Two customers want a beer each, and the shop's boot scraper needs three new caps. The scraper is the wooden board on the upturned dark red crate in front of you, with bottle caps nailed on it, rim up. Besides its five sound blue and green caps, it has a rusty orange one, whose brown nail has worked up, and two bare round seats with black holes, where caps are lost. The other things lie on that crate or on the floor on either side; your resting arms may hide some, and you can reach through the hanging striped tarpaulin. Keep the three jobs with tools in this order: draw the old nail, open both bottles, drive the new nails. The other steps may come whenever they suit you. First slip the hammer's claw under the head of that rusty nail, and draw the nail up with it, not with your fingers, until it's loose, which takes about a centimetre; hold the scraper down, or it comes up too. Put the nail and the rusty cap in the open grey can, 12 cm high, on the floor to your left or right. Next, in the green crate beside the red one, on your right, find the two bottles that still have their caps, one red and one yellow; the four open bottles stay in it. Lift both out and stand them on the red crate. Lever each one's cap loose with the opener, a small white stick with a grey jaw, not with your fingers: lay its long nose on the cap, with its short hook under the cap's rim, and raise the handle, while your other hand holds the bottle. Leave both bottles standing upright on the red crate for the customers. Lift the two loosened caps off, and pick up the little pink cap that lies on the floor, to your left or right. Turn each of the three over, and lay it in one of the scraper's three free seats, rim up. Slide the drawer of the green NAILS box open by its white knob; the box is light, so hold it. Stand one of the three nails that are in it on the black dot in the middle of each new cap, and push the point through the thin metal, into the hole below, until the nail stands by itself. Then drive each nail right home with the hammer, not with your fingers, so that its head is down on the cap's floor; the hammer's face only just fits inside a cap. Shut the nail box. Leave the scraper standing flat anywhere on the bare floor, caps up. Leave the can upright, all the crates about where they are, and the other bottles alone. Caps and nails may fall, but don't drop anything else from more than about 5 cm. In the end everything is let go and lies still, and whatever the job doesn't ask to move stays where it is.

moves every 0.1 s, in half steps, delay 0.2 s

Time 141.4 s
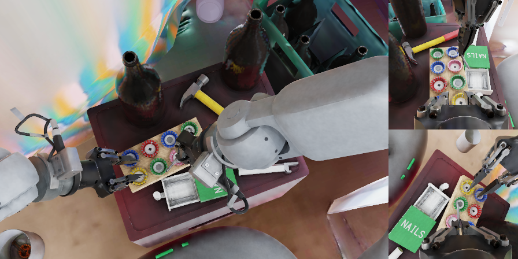C575 R489736301461591512421459546004e584605294 L471742297560577523535500406027e373640221

R501490504541450501498
R505494497539450501498
R507498496539450503498
R507498496540452505498e491490493
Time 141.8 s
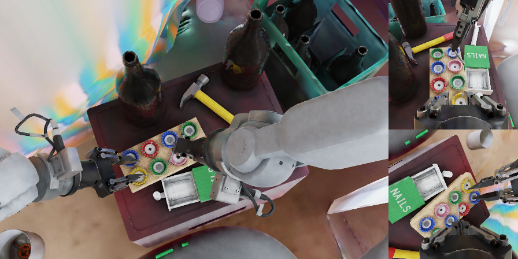C575 R487733303452585524413451498004e581599290 L471742297560577523535500406027e373640221

R512502495540452505498e489496501
R510502493540454507498
R512504495540456507498
R512506493540454507498
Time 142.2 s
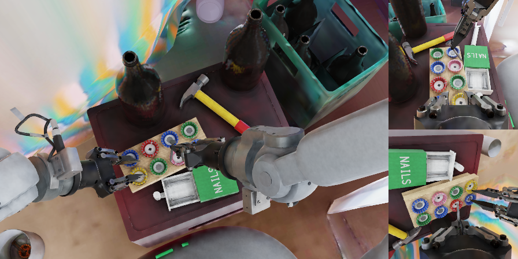C575 R486730304437572530425454452004e578597290 L471742297560577523535500406027e373640221

R513506497542454507498e489526530
R514508502542456507498e566556531
R510502507541460509498
R507500512542458514498
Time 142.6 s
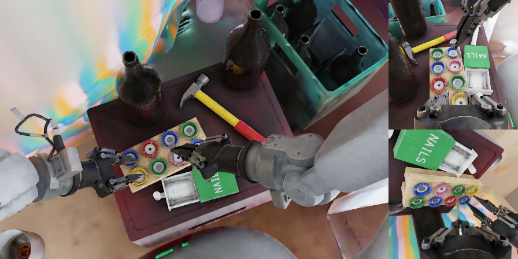C575 R487730302423559524453472416004e577601294 L471742297560577523535500406027e373640221

R507506510544458514498e597576510
R510522517533472509498e577576513
R506532514519484507498
R500528508509492505498
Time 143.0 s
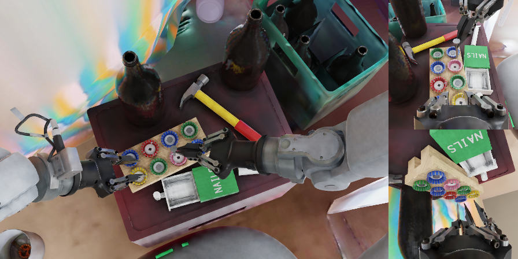C575 R488731303412546514482497402004e592614298 L471742297560577523535500406027e373640221

R500526506e546550498
R498510499e546536490
R499498504
hold
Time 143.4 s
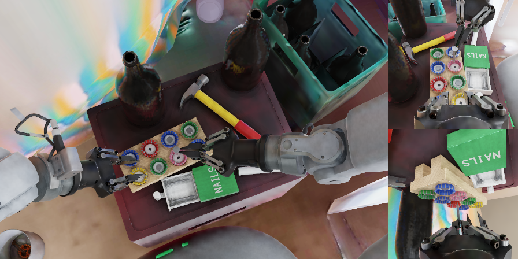C575 R488736304411544513485500401004e598623300 L471742297560577523535500406027e373640221

hold
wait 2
R502510494498500499498
R506522493496500501498
R505520495e545542488
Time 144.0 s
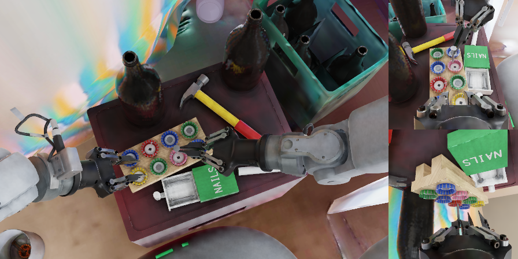C575 R488737303411544513486500401004e602626299 L471742297560577523535500406027e373640221

R504514501e558544477
R498502506
R499502504
R502506501499500498498e539530478
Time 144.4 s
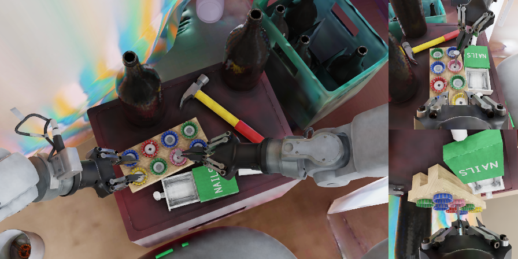C575 R489740303411544512486498401004e608632297 L471742297560577523535500406027e373640221

R502510501e552540471
R501512504
R503522503
R506522502e512524495
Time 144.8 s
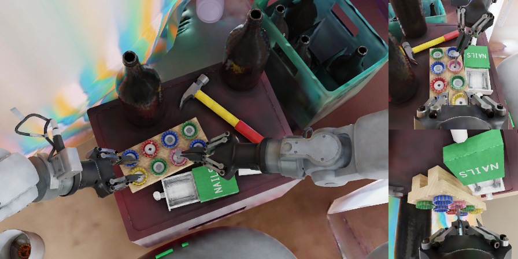C575 R489741303411544512486498401004e613637294 L471742297560577523535500406027e373640221

R508520500e515516492
R510518501500502494498
R506510500
R507510498
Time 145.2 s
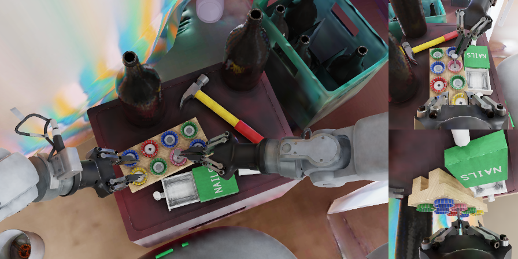C575 R488742303411543512486499401004e615640294 L471742297560577523535500406027e373640221

R507510498
R507510498
R507510498
R507510498
R504510499
R502506499
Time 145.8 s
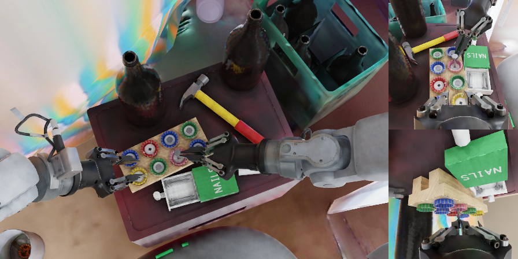C575 R489743303411544512486499401004e615640294 L471742297560577523535500406027e373640221

hold
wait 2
R500508500
R500516500
R500520500e511528499
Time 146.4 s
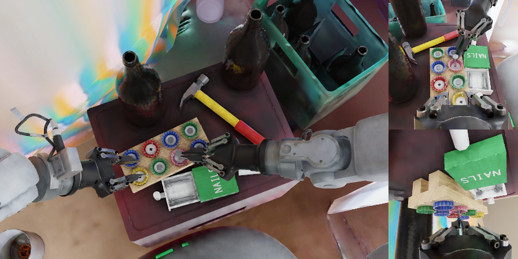C575 R489744303412545513485499401004e615641294 L471742297560577523535500406027e373640221

R499518502e516534494
R497506503
R497500503
R497496503
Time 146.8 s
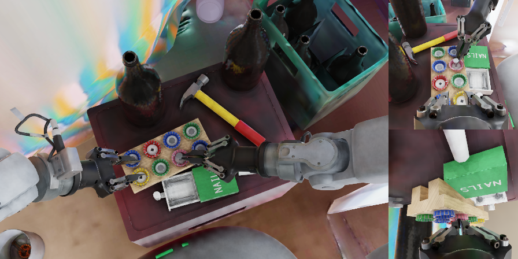C575 R489748303412545513485498401004e616644294 L471742297560577523535500406027e373640221

R497496503
R497496503
R498496501
R497496503
R497496503
R497496503
R497496503
R497496503
R497496503
R497496503
R497496503499500502514 L500500500500500500486
R497496503499500502514 L500500500500500500486
R497496503499500502511 L500500500500500500490
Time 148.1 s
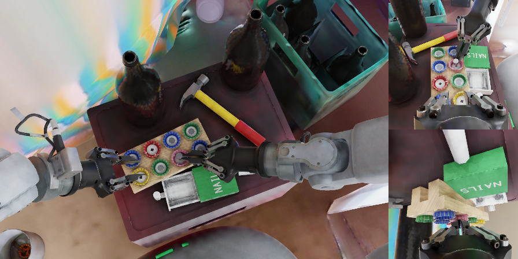C575 R490748303412546512485498401005e616645294 L471742297560577523535500406024e373640221

R499496504
R499496504
R499496504
R499498504
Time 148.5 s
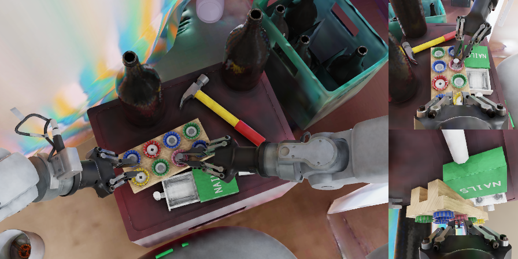C575 R489748302412545512486498401016e617645292 L471742297560577523535500406014e374639222

R508490502 L506494493497500512500
R516484500 L510488486496500522500
R523460498 L539478471500502531500
R522436496e584516391 L557480458498502537500
R506436500482518499500e575524396 L569504455508512531500e565440589
R494446507463538498500 L561530467518520526500e571452595
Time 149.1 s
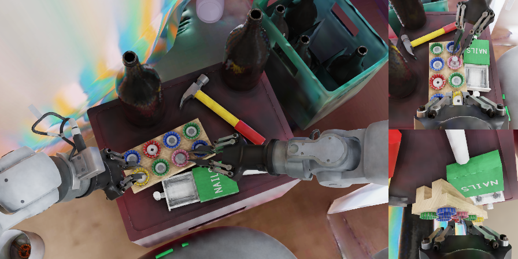C575 R495742303413548511486498401016e624644284 L476740293541589521537505407014e379633230

R485462500457540496500 L532546474516516523500
R484482498455540491500 L514544487518510517500
R481484503457538492500 L505536491515506513500
R478482506458538493500 L503526488510504509500e544472535
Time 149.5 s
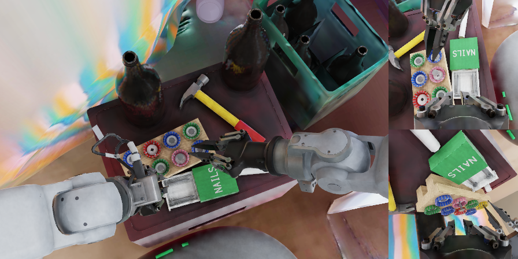C575 R496738304422559521455470416016e630645275 L484747291529590531526524406014e390626245

R479486507459538491500 L502512492e547452526
R480486505459536491500 L495504496
R479488507459536491500
R480490513460538489500 Le533460507
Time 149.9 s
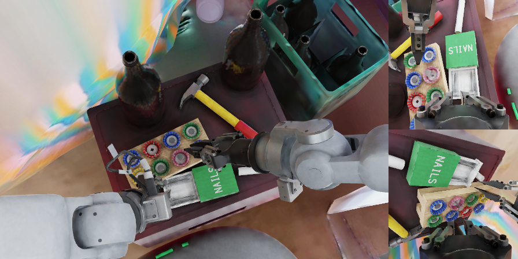C575 R494738305433572520430450449016e623639283 L484750289526590535523529407014e397623251

R483492518460538489500 Le543448510
R483490518460538489500 L496500501
R483492518460540489500
R482492520460540489500e459490534 Le520478502
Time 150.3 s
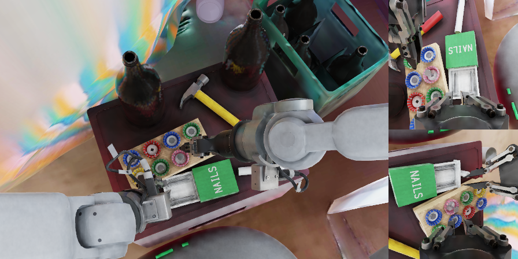C575 R492738305446583511416446492016e613633292 L484750289526590535523529407014e402617252

R484494519459542491500e462498531 Le524474503
R481492522459542491500
R484496520458540488500
R485498523458542488500
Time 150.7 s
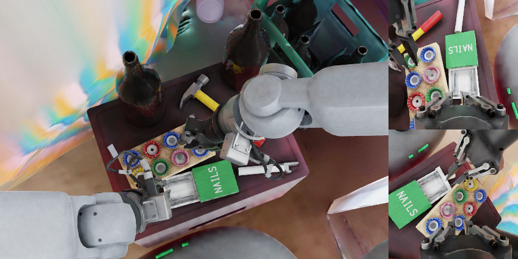C575 R490738306454589497416458535016e605631298 L485750289526590535523529407014e405615252

R486498521458542488500
R486498519458542488500 Le509488498
R487498517465536490500 Le511488499
R489498516473528492500e485520517
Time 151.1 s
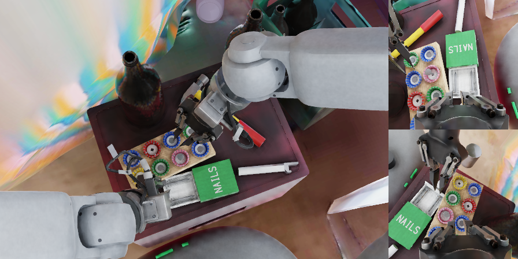C575 R488739308459589479430484569016e599631303 L485750289526590535523529407014e405614252

R491498510481518495500e490518512
R491496510487514496500
R494496507494506498500
R495496503
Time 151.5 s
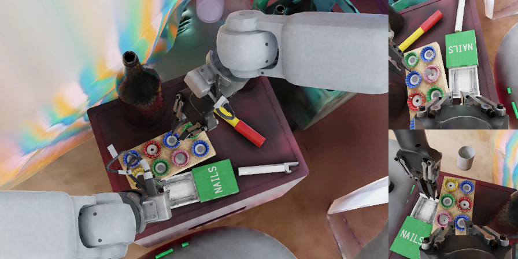C575 R487739310459586471441499581016e596634306 L484750289526590535523529407014e406613253

R496496499
R496496499
R496496499
R496496499
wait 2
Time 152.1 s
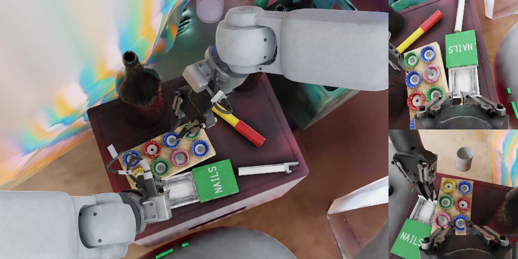C575 R487738311459586471442500581016e596634306 L484750289526590535523529407014e406614253

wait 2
L506524510499500498500
L510548517
L507550519
L508538517e497544524
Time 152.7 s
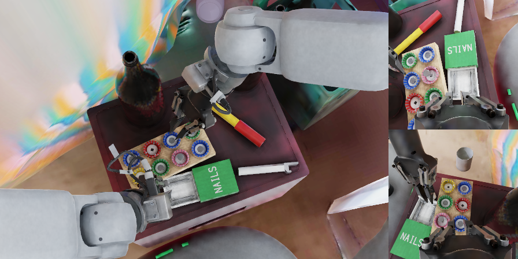C575 R487738311459586471442500581016e595634306 L486755290527590534523528407014e407616255

L505518512e491530510
L502504507
L499502504
L498500506
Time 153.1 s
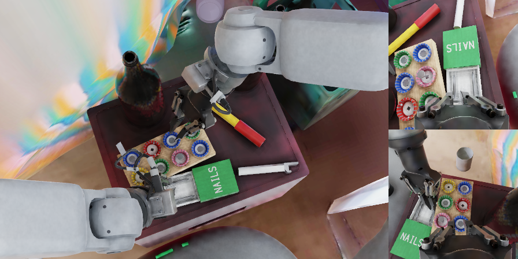C575 R487738311459586471442500581016e595634306 L487759292527590534523528407013e407622259

L498500506
L499500504
L499500504
L499502504
L499502504
L499500504
L499500504
L499500504
L499500504
L499500504500500500487
L499502504500500500487
L499502502500502500494
hold
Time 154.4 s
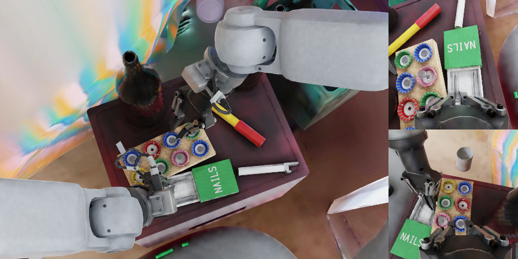C575 R487738311459586471442500581016e595634306 L487759292527590534523528407004e407623260

hold
hold
L499486496
L500472494
L505444491
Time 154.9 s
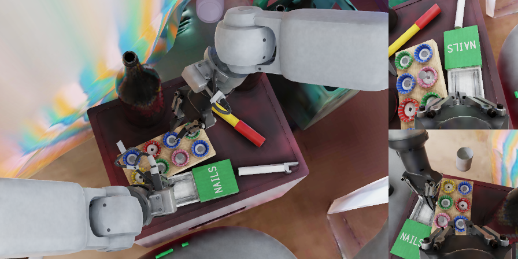C575 R487738311459586471442500581016e595634306 L487759292527590534523528407004e407621258

L507424490
L495424505514522508498
L479436515527540516498
L469456521531546521498
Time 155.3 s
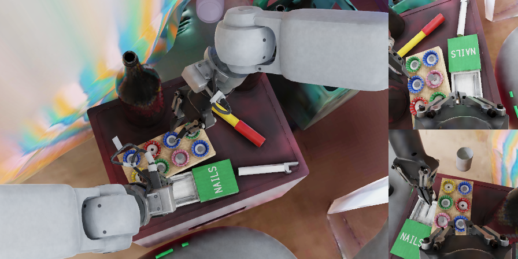C575 R487738311459586471442500581016e595634306 L487745293527589536516533407004e406612251

L467468522533546524498
L468474524534544526498
L472478525536544529498
L478482525536544529498
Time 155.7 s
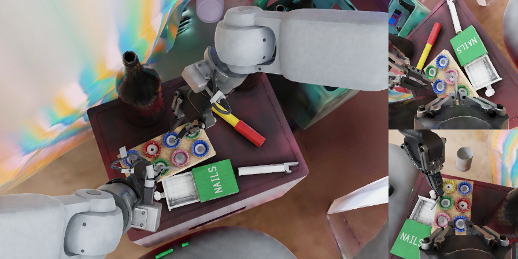C575 R487738311459586471442500581016e595634306 L480737299527583549478555419004e410601244

L481486522534544528498e519488499
L484488519534546526498e508496502
L489490518533546524498
L489496511532544526498
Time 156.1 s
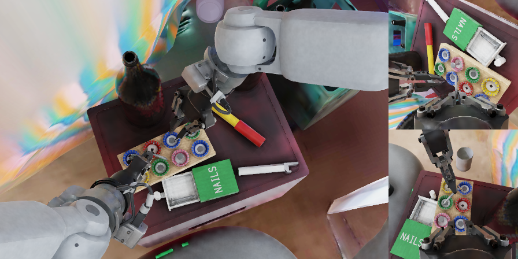C575 R487738311459586471442500581016e595634306 L477733305530573561442565450004e416597244

L490494512534544526498e511504513
L492494508534544526498e496514513
L491496510534542526498
L496498507536542527498
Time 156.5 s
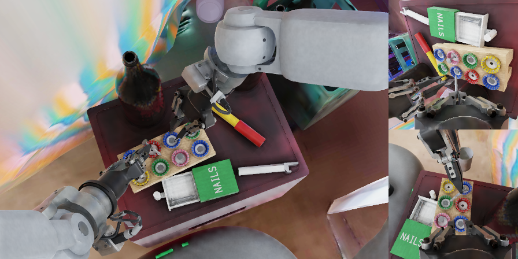C575 R487738311459586471442500581016e595634306 L476731307539563567420559491004e419597247

L496498505538540529498e402554485
L497500503539538532498e335582452
L498486514547538534498e339590445
L500486516556540538498e384584461
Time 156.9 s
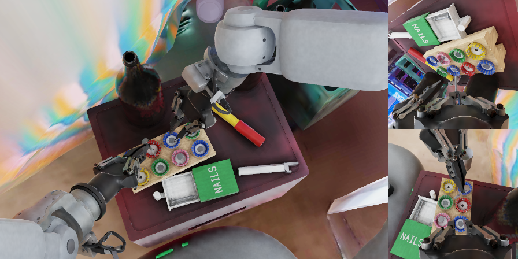C575 R487738311459586471442500581016e595634306 L476731307547556568413541527004e413603248

L502488515559540541498e426570483
L501508511547532534498e453566506
L502526507533522524498e470564519
L499532504512506508498
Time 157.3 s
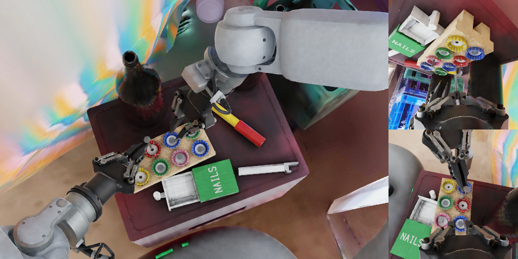C575 R487738311459586471442500581016e595634306 L477731309553545572418506557004e396615244

L501526502
L502512501e476528489
Le476516481
L501496502
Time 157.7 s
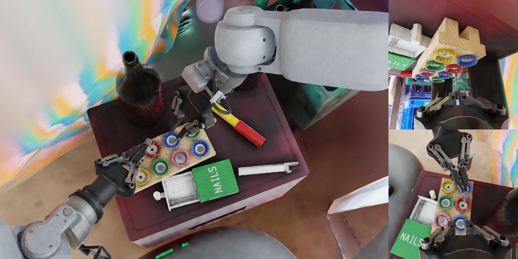C575 R487738311459586471442500581016e595634306 L476736309553544573419499559004e393624246

L506496500
L504498499
L504498499
L504498499
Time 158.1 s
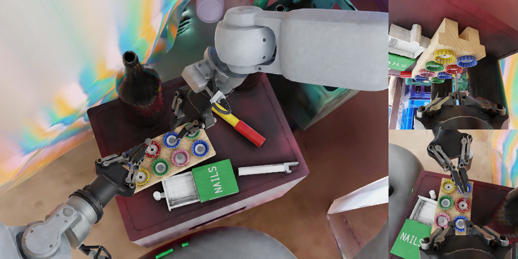C575 R487738311459586471442500581016e595634306 L476736309553543573419500559004e391625245

L504498499
L504498499
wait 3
L501508498
L501516496
L499516498e465540478
L498512499e456544465
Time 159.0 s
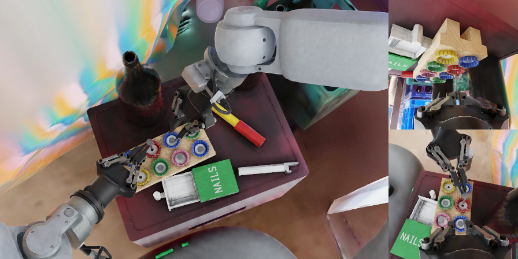C575 R487738311459586471441500581016e595634306 L477737309553543573419500559004e389627244

L497506503
L499504502
L498506501e469532469
L496510501e462542458
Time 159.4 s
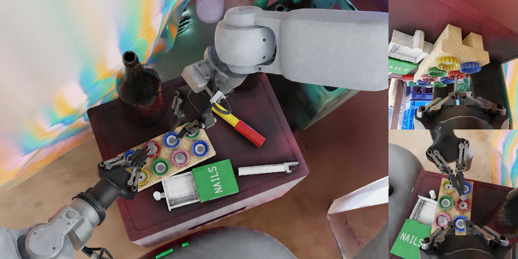C575 R487738311459586471441500581016e595634306 L477739308553543573419500559004e384634241

L496516501498498499498
L496524499
L495522496e485528486
L495516496e486522484
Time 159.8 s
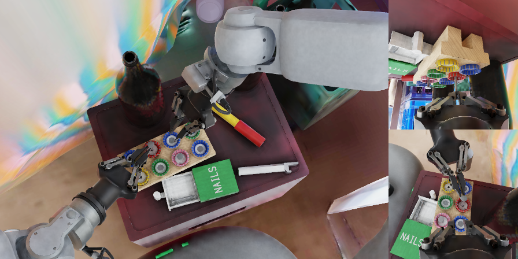C575 R487738311459586471441500581016e595634306 L477740309553543573419500559004e380639237

L497512495
L497510497
L497508497
L497508497
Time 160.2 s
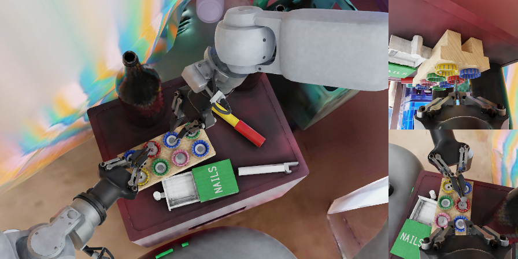C575 R487738311459586471441500581016e595634306 L477742309553543573419500559004e379641235

L497508497
L497508497
L497508497
L497506497
L499504498
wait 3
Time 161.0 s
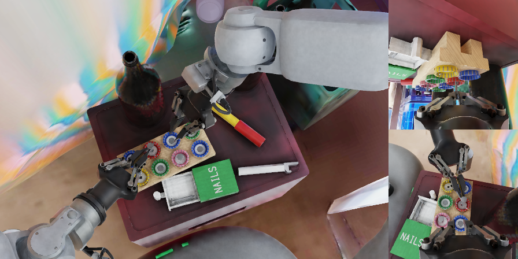C575 R487738311459586471441500581016e595634306 L476742308553544573419500559004e379642235

L500510500
L500516500
L500518500e487534486
L499514502e483538479
L499508502
L499504502
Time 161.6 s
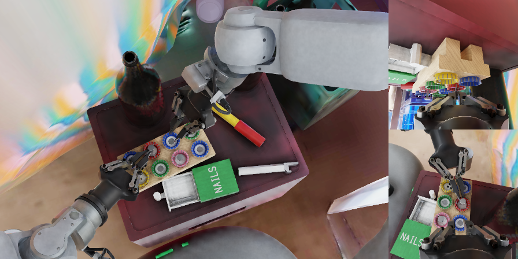C575 R487738311459586471441500581016e595634306 L477745308553544573419500559004e378645235

hold
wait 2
L499500502502500501514
L499500502502500501514
L499500502500500500510
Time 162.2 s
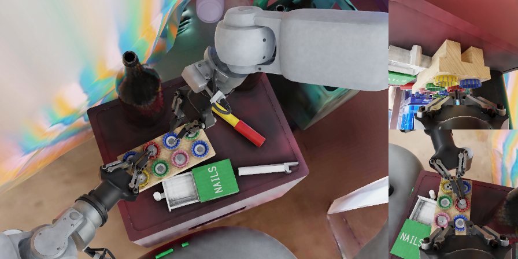C575 R487738311459586471441500581016e595634306 L477746308553544573419500559005e377647234

hold
hold
hold
hold
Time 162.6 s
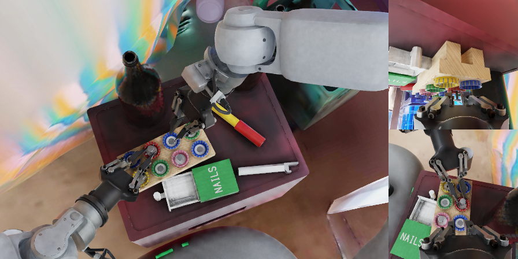C575 R487738311459586471441500581016e595634306 L477746308553544573419500559015e377647233

L493492494
L489486489
L487464480
L490446476e473480426
L504448470493512509500e482458431
L518456464486524519500
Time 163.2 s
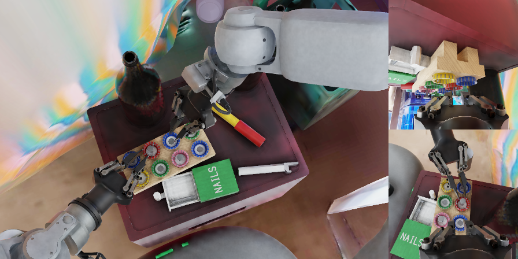C575 R487738311459586471441500581016e595634306 L473742305552545572419499559015e375642227

L528480460484532529500
L531510455478536533500
L534522453476540535500
L532520459480540536500
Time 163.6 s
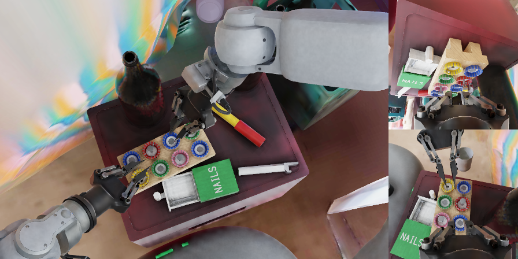C575 R487738311459586471441500581016e595634306 L477741295554566552434495575015e378629225

L529520462480538536500
L532522461478540535500
L526518472482534528500e570466567
L520514481488526522500e558480552
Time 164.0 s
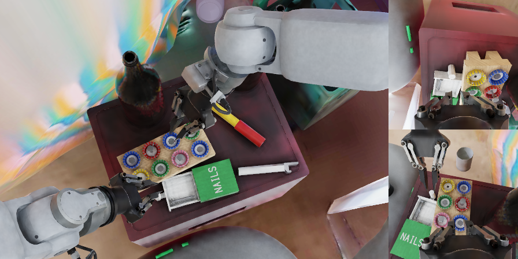C575 R487738311459586471441500581016e595634306 L482747285544587523459496591015e391617238

L516508486492516514500
L514506487493512510500
L509500496496506505500
L507496504
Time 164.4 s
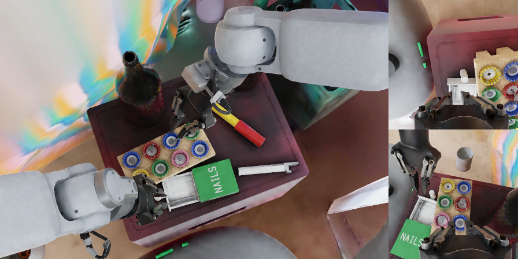C575 R487738311459586471441500581016e595634306 L485750281535593510473500596015e402612248

L503496503
L504498501
L504498501
L504498501
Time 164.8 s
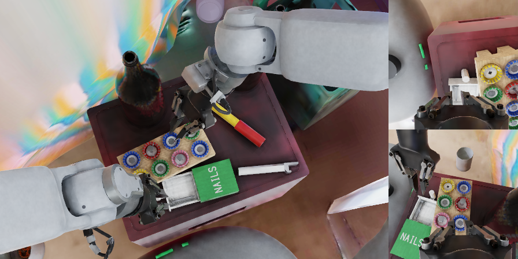C575 R487738311459586471441500581016e595634306 L486749281534593510473500596015e404613251

L504498501
L504498501
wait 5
L508528502
L515556506502498499500
L513556504
L510542503
L505520505e492532512
L499508502e487520503
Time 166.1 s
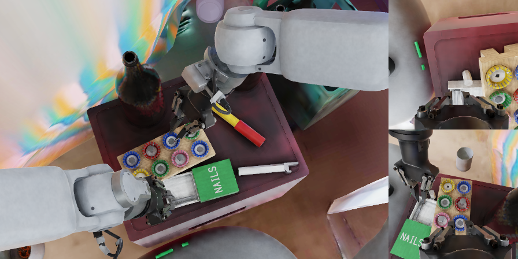C575 R487738311459586471441500581016e595634306 L489759282535593511473499596015e405619256

hold
hold
hold
L502500501
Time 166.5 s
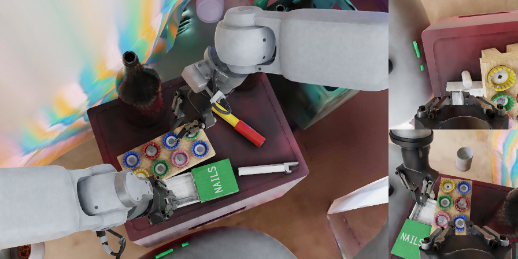C575 R487738311459586471441500581016e595634306 L489759282535593511473499596015e404622257

L508496502
L506496502
hold
hold
hold
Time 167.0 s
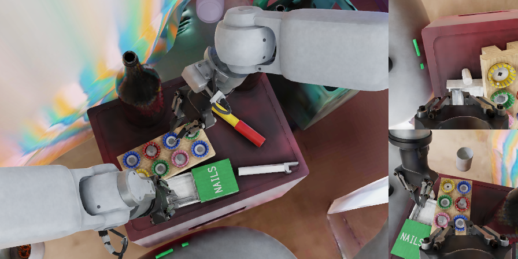C575 R487738311459586471441500581016e595634306 L490759282535593511473499596015e405622257

L500500500499500502485
L500500500499500502485
L502498501500500500492
L499498502
